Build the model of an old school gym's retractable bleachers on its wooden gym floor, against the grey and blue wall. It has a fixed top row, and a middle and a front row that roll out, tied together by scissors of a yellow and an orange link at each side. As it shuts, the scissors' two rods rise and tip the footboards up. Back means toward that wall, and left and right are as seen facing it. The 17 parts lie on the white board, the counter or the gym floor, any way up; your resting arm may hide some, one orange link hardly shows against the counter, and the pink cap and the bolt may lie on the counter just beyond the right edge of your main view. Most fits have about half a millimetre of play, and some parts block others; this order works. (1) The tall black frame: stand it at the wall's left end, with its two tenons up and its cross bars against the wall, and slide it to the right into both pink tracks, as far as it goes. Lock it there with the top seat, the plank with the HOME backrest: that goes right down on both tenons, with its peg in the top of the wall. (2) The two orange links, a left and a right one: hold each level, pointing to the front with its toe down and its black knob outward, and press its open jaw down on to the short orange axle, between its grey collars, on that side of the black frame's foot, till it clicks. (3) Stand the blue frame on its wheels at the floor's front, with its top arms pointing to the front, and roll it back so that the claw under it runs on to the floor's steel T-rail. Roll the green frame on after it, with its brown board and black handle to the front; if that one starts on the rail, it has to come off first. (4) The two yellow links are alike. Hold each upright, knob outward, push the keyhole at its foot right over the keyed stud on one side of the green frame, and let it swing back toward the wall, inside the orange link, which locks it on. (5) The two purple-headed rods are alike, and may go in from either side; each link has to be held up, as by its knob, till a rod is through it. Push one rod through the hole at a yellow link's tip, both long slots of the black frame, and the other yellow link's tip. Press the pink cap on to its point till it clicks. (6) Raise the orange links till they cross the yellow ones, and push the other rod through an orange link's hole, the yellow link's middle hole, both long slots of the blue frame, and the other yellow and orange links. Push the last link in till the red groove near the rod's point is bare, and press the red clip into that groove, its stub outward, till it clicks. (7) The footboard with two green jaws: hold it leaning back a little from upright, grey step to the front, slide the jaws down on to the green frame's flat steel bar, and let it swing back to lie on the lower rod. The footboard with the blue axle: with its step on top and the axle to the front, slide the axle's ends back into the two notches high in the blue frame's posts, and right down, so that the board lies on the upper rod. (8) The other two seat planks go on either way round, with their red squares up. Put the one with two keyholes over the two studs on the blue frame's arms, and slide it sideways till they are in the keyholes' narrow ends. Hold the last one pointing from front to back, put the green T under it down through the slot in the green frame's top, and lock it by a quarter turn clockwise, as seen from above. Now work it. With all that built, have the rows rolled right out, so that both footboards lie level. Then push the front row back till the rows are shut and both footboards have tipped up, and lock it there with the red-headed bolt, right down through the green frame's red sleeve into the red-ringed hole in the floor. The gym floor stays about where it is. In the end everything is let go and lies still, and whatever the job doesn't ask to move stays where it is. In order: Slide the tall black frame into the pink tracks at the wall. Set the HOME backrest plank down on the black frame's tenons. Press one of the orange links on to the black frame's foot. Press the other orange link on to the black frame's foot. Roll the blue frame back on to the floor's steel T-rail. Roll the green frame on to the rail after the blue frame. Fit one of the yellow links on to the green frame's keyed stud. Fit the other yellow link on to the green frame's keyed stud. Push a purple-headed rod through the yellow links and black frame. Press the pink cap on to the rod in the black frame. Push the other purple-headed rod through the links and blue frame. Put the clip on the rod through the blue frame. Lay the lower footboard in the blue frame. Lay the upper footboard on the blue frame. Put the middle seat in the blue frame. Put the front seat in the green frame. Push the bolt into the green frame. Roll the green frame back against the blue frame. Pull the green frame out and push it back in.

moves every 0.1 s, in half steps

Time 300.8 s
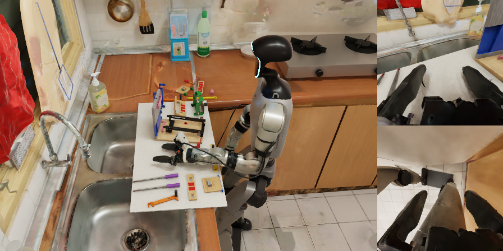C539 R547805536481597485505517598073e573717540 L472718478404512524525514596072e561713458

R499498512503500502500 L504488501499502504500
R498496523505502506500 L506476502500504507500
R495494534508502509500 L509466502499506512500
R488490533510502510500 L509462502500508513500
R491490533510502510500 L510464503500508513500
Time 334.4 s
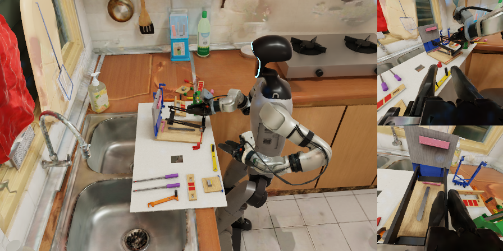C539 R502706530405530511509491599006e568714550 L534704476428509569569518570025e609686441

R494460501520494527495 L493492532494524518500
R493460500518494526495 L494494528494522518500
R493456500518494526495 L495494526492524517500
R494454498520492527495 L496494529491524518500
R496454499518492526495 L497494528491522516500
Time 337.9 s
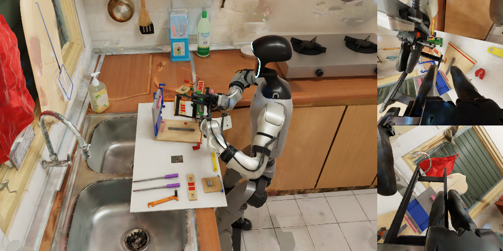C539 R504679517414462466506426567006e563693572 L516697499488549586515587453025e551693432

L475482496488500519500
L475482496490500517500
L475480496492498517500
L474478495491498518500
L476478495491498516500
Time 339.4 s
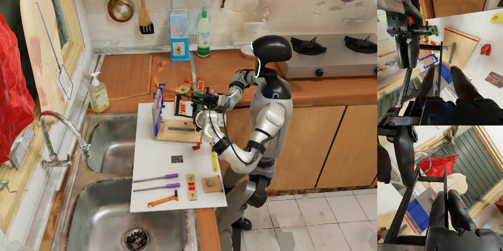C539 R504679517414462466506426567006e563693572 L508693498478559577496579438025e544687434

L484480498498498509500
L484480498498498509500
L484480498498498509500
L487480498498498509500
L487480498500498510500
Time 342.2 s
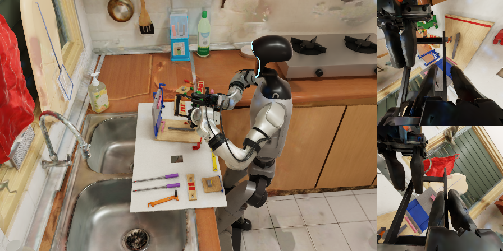C539 R504679517414462466506426567006e563693572 L502693502472560575490576436025e539687438

L497512510
L498512516
L498514516
L498512513
L498508509
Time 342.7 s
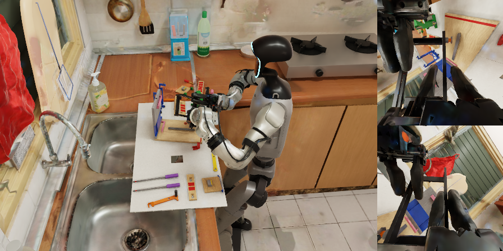C539 R504679517414462466506426567006e563693572 L502695504472560575490576436025e539688439

L501504506
L502502504
L502502504
L502502504
L502502504
L503502502
L503502502
L505502504
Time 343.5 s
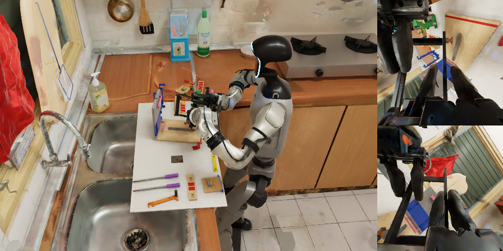C539 R504679517414462466506426567006e563693572 L502695505472560575490576436025e538688440

L503502502
hold
hold
hold
L502502501501498498476
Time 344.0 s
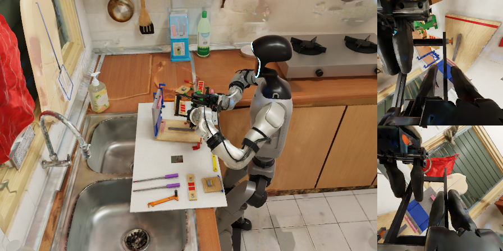C539 R504679517414462466506426567006e563693572 L502695505472560575490576436018e538689440

L502502501501500498476
L500500500500500500489
L500498500500500500495
L500498500500500500495
L500500500500500500495
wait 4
R500500500500500500523
R500500500500500500523
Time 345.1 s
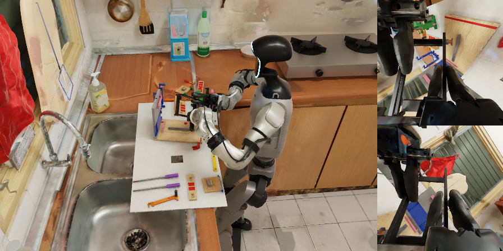C539 R504679517414462465506426567011e563693572 L502696505472560575490576436006e539689440

R499498502500500500517
hold
hold
hold
hold
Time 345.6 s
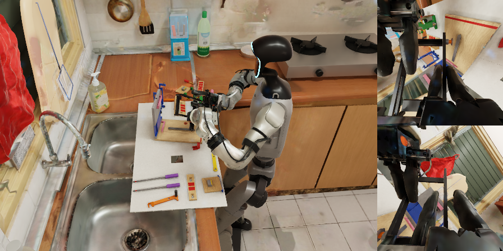C539 R504679517414462465506426567028e563693572 L502696505472560575491576436006e539689440

hold
hold
R506504505
R512508507
R518508506
R518506503
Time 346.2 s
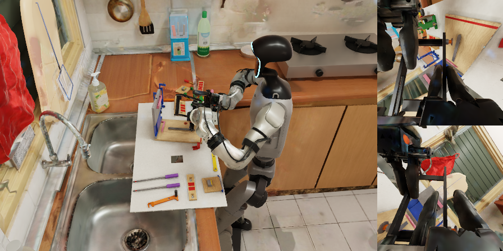C539 R506680518414463466506426567028e565693573 L502696505472560575491576436006e539689440

R518506503
R516508502
R513506502
R512506501
R512506504
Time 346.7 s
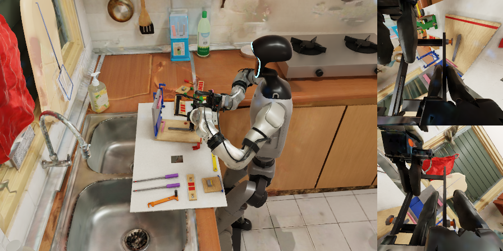C539 R508681519414462466506426567028e567693574 L502696505472560575491576436006e539689440

R513506502
R512504501
R510504500
R509506502
R509506502
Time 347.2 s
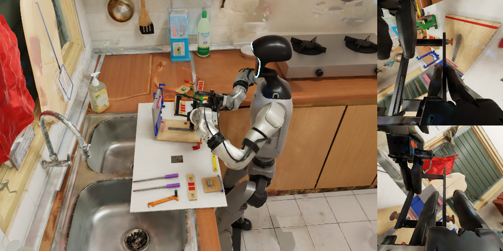C539 R510682520414462466506426567028e568693575 L502696505472560575491576436006e539689440

R509504502
R509504502
R508504499
R508506499
R507506500
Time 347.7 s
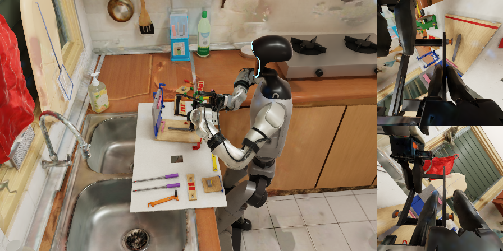C539 R511682520414462466506426567028e569692575 L502696505472560575491576436006e539689440

R509506502
R509504502
R509504502
R508504499
R507506500
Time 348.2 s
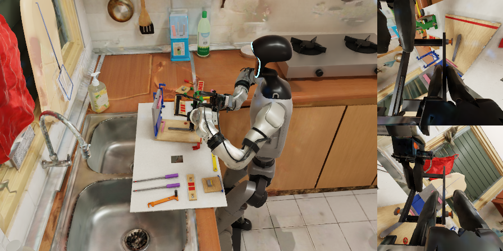C539 R512682521414462466506426567028e570692576 L502696505472560575491576436006e539689440

R506504499
R506504499
R504504498e507508498
R503504500
hold
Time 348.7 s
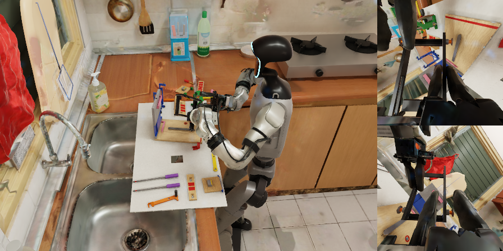C539 R513683521414462466506426567028e571693576 L502696505472560575491576436006e539689440

hold
hold
hold
R510504503495498494500 L494498498492500504495
R522506507490494487500 L485496496484500508495
R531506508483490482500 L479496494478498513495
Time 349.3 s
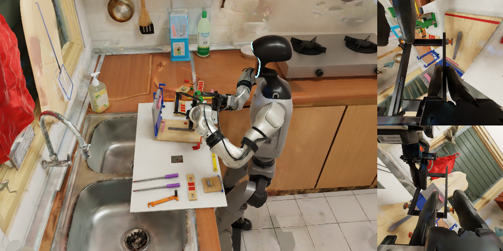C539 R515684521413465465502427569028e573692577 L500694505470562573488573433006e537687441

R525502506485492486500 L483502492480498510495
R523506510485494484500 L481504488480496510495
R523512512486498479500 L476504485477496510495
R525516516484498475500 L473504482473496512495
R518510509486498482500 L481506486480498507495
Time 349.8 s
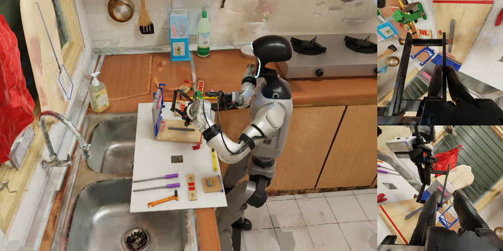C539 R520686524410473465490435575028e578688579 L496694503464569562483561423006e534683443

R510514513490502483500 L482508487482496507495
R506522515493506482500 L481506486484496508495
R504530521494508481500 L476504485483496510495
R504530521494508481500 L476504485483496510495
R504530521496506482500 L478506486483496510495e494476498
